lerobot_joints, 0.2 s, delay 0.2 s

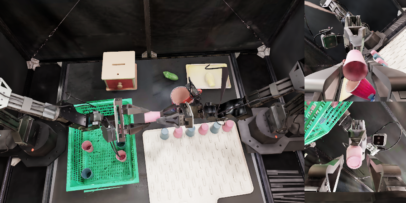R joints 0 -5 56 0 -50 46, 2 -24 226, 0 100 0, -70 0 71, 46. L joints -3 -4 54 -5 -49 47, 3 19 228, 4 -100 -4, -70 0 -72, 39. Camera -305 1 968, 45 0 -90, -5 -100 -2
{"right_j1.pos": 0.1, "right_j2.pos": -4.9, "right_j3.pos": 55.5, "right_j4.pos": -0.3, "right_j5.pos": -50.3, "right_j6.pos": 46.3, "right_grip.pos": 87, "left_j1.pos": -2.7, "left_j2.pos": -3.9, "left_j3.pos": 54.2, "left_j4.pos": -5.2, "left_j5.pos": -49.4, "left_j6.pos": 46.9, "left_grip.pos": 73}

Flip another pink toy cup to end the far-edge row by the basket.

{"right_j1.pos": 0.0, "right_j2.pos": -4.1, "right_j3.pos": 54.4, "right_j4.pos": 0.4, "right_j5.pos": -49.9, "right_j6.pos": 46.0, "right_grip.pos": 46, "left_j1.pos": -2.7, "left_j2.pos": -4.0, "left_j3.pos": 54.3, "left_j4.pos": -5.1, "left_j5.pos": -49.4, "left_j6.pos": 47.0, "left_grip.pos": 57}
